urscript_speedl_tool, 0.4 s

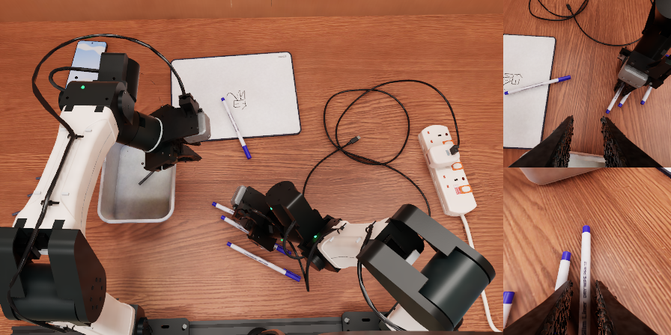R -23 892 228, -69 66 31, 41 1 91, 19. L -104 725 309, 64 77 5, 10 -2 -100, 23. Camera 905, 0 93 35, 100 0 0

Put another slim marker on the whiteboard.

speedl(in_tool([0.000, -0.002, 0.000, 0.01, 0.02, 0.01]), a=5) # right
rq_move(239) # right
speedl(in_tool([0.000, 0.000, 0.000, 0.00, 0.00, 0.00]), a=5) # left
rq_move(189) # left
